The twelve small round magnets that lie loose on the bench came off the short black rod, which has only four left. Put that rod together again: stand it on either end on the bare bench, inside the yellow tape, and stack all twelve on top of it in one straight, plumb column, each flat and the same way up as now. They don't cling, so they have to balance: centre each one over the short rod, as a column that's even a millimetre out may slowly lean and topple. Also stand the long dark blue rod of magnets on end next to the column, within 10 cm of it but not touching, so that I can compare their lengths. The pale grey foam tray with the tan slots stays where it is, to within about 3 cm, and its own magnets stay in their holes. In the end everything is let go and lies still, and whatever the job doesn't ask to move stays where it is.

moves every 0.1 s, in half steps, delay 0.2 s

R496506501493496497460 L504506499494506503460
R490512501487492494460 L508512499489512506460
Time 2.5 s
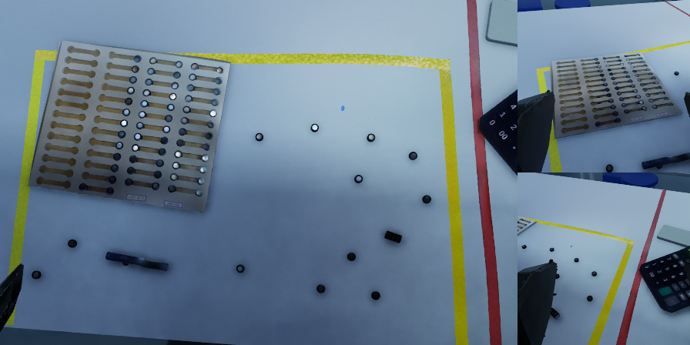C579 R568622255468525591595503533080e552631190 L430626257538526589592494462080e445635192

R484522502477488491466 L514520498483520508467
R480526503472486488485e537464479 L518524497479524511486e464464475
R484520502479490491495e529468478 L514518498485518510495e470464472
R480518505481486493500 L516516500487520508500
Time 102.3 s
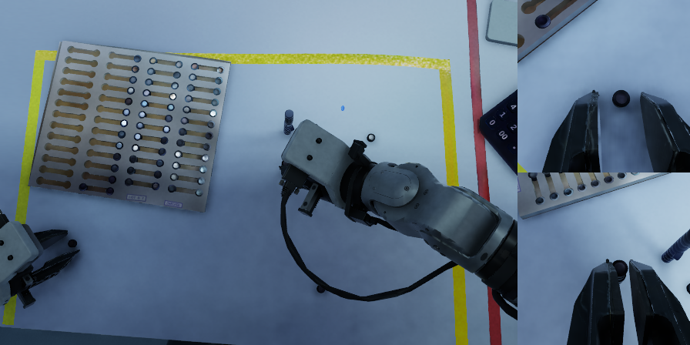C579 R503658284436568535549501587009e566612240 L434672261558569543561498421024e419611206

hold
hold
hold
hold
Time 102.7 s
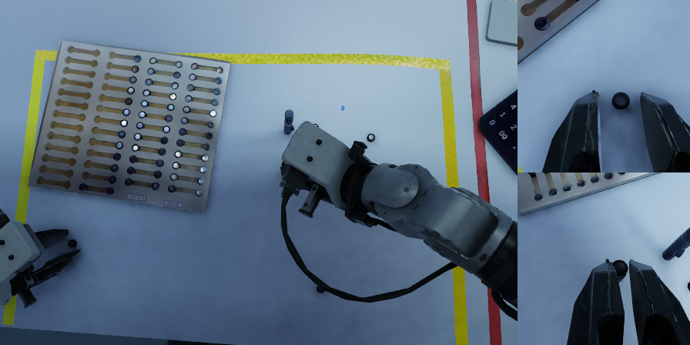C579 R504659284436569535549501587009e566612240 L434672262559568543561498420024e419612206

hold
R500500500500500500517 L500502498498498500475
R500500500500500500517 L500502498498498502475
R500500500500500500512 L500500498500500500489
L498500498500500500492
L498500500500500500492
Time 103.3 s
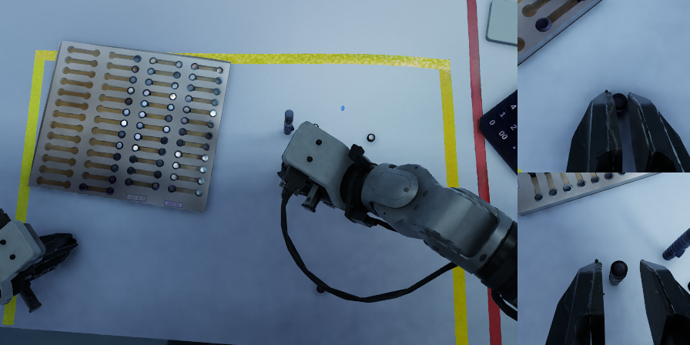C579 R504659284436569535549501587023e566612240 L434672262558569544561499421009e419611206

L498502500500500500492
hold
R504498499 L502490500
R508498497 L504478501
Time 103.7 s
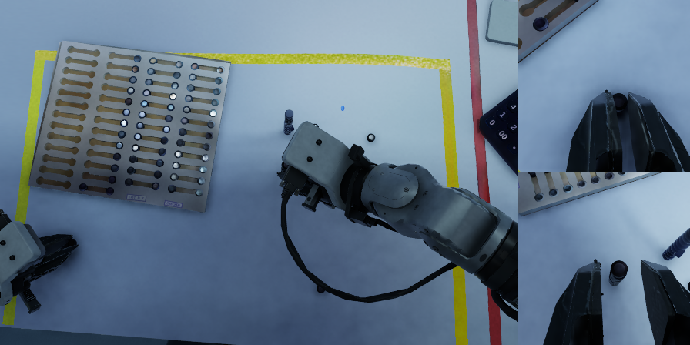C579 R504659284436569535549501587024e566612240 L434672261559569543561498420009e419611206

R509496495 L507466505
R507494495 L510462515
R505494495 L519466522508502499492
R508494497 L530476524506502499492
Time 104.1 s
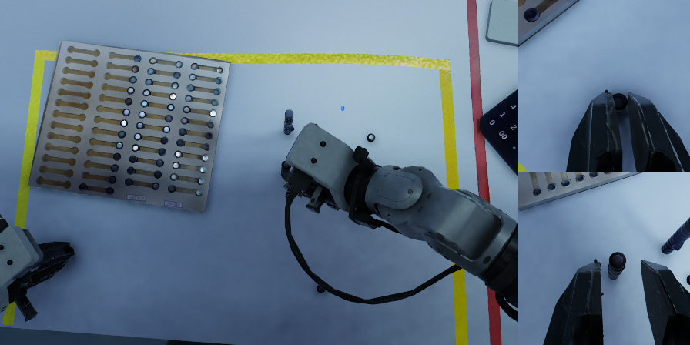C579 R505659284437569535549501587024e567612240 L434671259557571541561496421009e418608206

R510494497 L536480523506504499492
R510494497 L535482521506504497492
R507494495 L535482521506504497492
R507494495 L537482519504504497492
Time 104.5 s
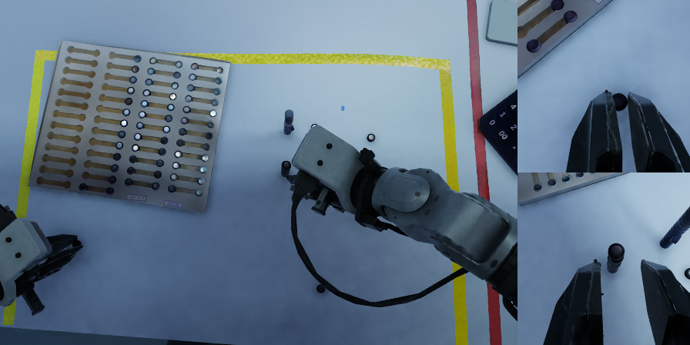C579 R507659283437569535549501587024e568611239 L438667261558571541560497420009e417605206

R510494497 L539482519
R506496497 L529486516
R506496501 L529486516504504497492
R508498501 L531486516506504499492
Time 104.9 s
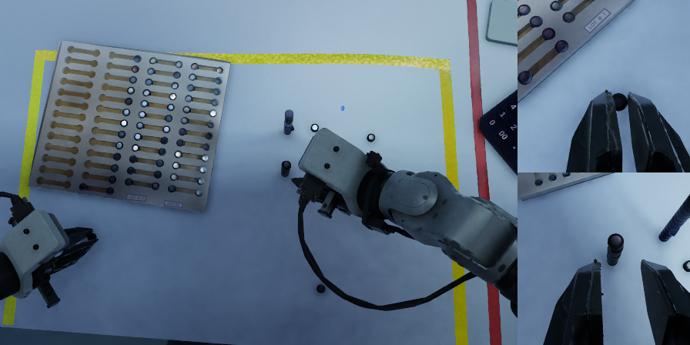C579 R508658282437569535549501587024e569611238 L443666263558571540559497419009e417604207

R512498502 L537484517504504499492
R515500506 L539484517504504497492
R515500506 L539484517504506497492
R515502506 L538486515504506497492
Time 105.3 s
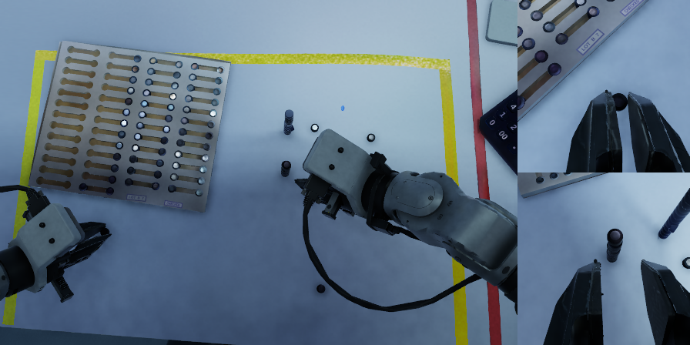C579 R509658282436569535548501587024e570610237 L447665265559571540558498419009e417604209

R515502506 L538486515504504497492
R513500504 L530488512
R515500506 L532488512
R517502506 L536486515504504497492
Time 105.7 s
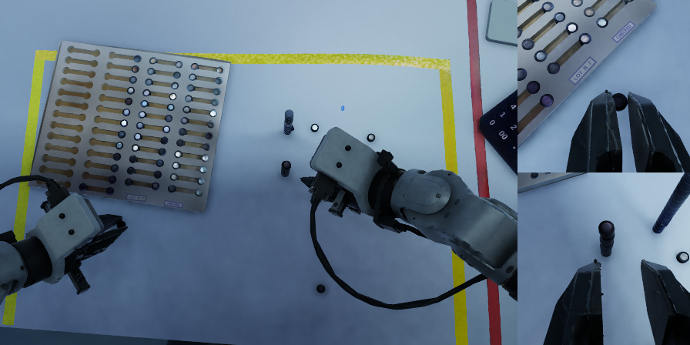C579 R511659282436569535548501587024e570610236 L453664267559571538556498417009e417605211

R518504510 L541484516504506497492
R518504510 L540486514504506497492
R520504509 L540488512
R519504507 L540486512
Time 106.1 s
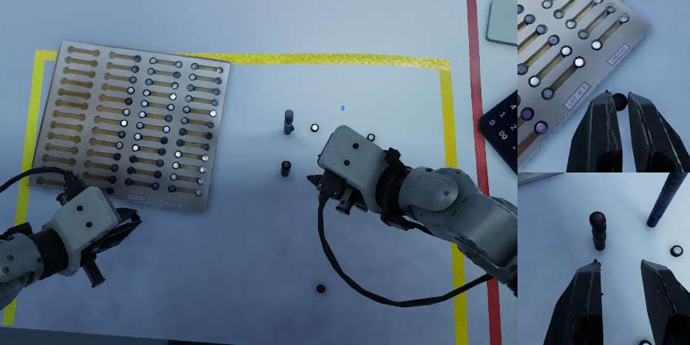C579 R513660283436569535549501587024e571610236 L458663269560571538555498416009e417607213

R520504509 L540486512502504498492
R515502508 L532486510
R515502508 L532488510502504498492
R517504508 L536486511504504497492
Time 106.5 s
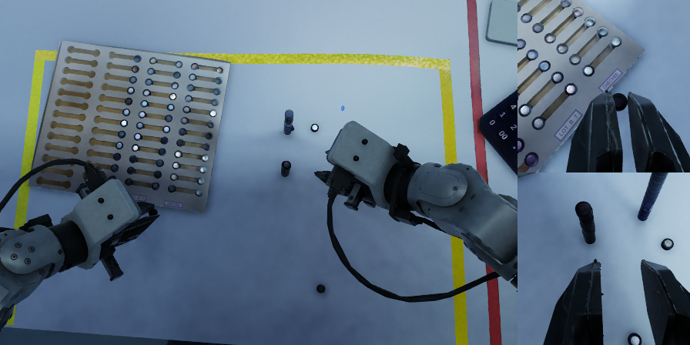C579 R515660284436568535549501587024e571610235 L463662270560571537554498416009e418609215

R521504509 L540484514506506497492
R521506507 L540484512504506497492
R521506507 L540484512504506497492
R521504509 L540484512504506497492
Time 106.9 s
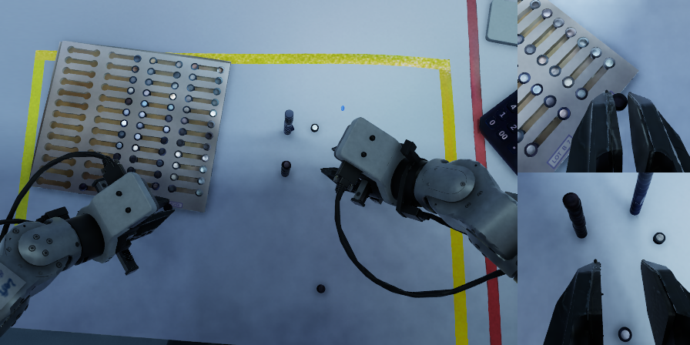C579 R517661286436568535549501587024e571610235 L468661272561571536553498415009e419612218

R521504509 L540486510504506497492
R517504508 L532486510
R517504508 L532486510
R517504506 L534484513
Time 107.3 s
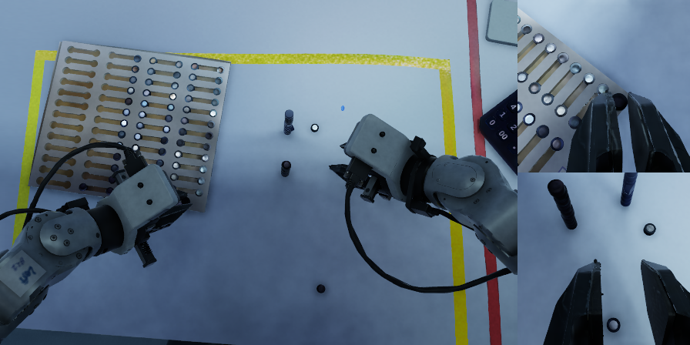C579 R520662287436568535549501587024e571610235 L474660274562571534551498414009e420615222

R517504506 L540482514504506497492
R517506508 L540482512504506497492
R519506507 L540482512504506497492
R517506508 L540484510504506497492
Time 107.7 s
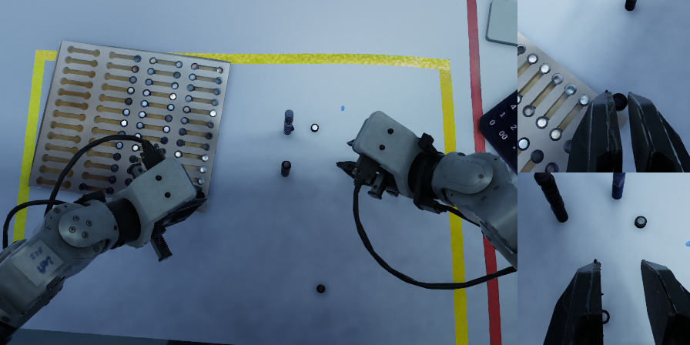C579 R523663288436568535549501587024e571610235 L479660275562571534550498413009e422617226

R517506508 L538482513504506497492
R515504506 L530484510504504497492
R517504508 L530484512
R517504508 L530484514506504497492
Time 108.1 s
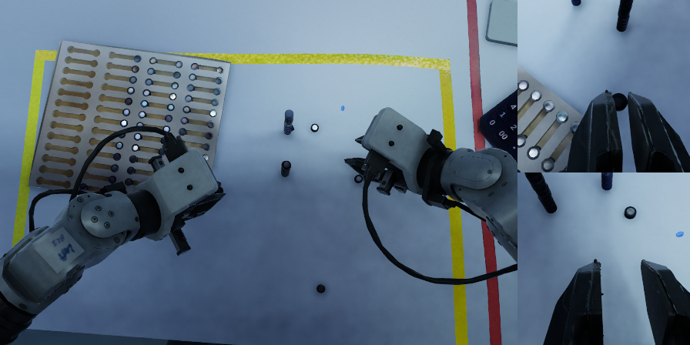C579 R525664289436568535549501587024e571610235 L484659277563571532548497412009e425620230

R520504509 L532482514506504497492
R517504508 L528484514506504499492
R515504508 L526484512506504497492
R516502510 L526484512506504497492
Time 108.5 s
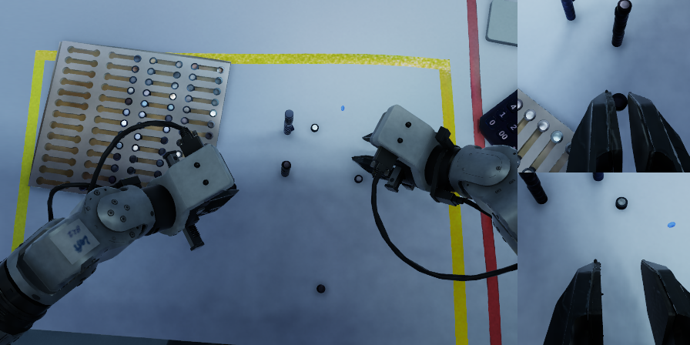C579 R528665290436568535549501587024e570611235 L488658278563571531547497412009e428621233

R515500508 L524484513506502497492
R513500508 L524482513506502497492
R507496509 L518484510
R509498509 L518482512506502497492
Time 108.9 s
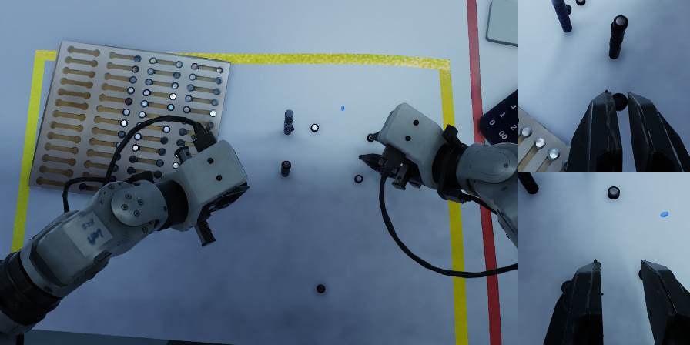C579 R530666291436569535549501587024e570611236 L491658279563571530546497411009e430622236

R511498508 L518482512506504497492
R512498510 L520482511506504497492
R512498510 L520484511506504497492
R512496510 L520482511506502497492
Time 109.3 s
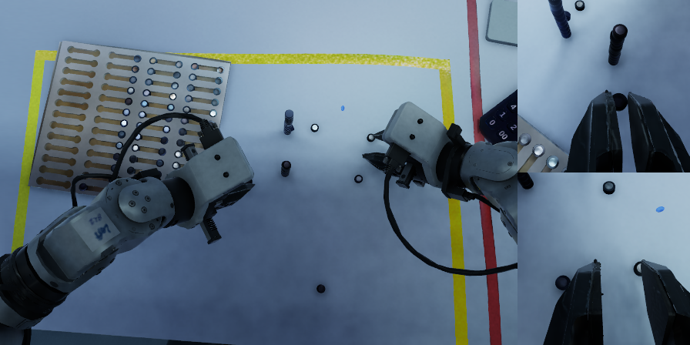C579 R531667291436569535549501587024e569612236 L493658279563571530546497411009e431623237

R512496510 L520482513508502497492
R512496510 L520482513508502497492
R512498510 L520482513508502497492
R514498510 L518482514506502497492
